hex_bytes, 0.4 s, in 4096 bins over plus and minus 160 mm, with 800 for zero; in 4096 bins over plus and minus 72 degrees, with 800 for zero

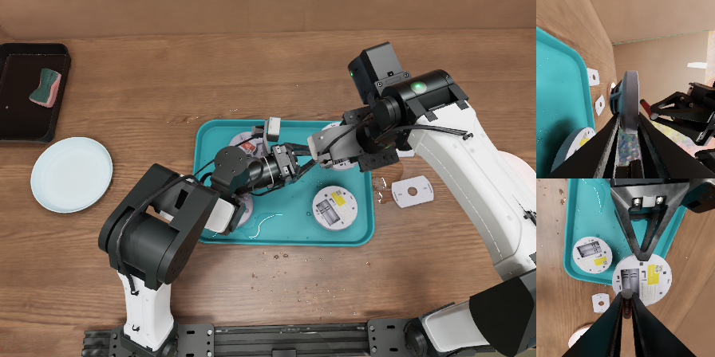R 147 627 270, -12 98 15, -28 -17 95, 13. L 90 674 285, 94 1 33, 5 -99 -11, 22. Camera 809, -1 94 33, 100 1 0

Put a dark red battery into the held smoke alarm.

7F980082F804801815FFF800800800800800800FFF
